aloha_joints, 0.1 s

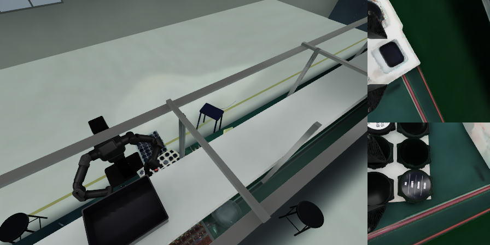R joints -57 -43 81 -109 -56 63 15, 344 -60 21, -6 37 -93, 93 -30 -18, 62. L joints -16 50 -26 -122 99 71 52, 376 189 92, 39 -18 -91, -43 -90 0, 67. Camera 1167 133 2054, -53 34 -78, 54 84 0
[-0.280, 0.881, -0.447, -2.131, 1.720, 1.242, 0.912, 0.62, -0.991, -0.744, 1.406, -1.903, -0.979, 1.096, 0.254, 0.57]

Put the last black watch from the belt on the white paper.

[-0.280, 0.881, -0.447, -2.131, 1.720, 1.242, 0.912, 0.62, -0.978, -0.748, 1.397, -1.925, -0.996, 1.111, 0.226, 0.56]
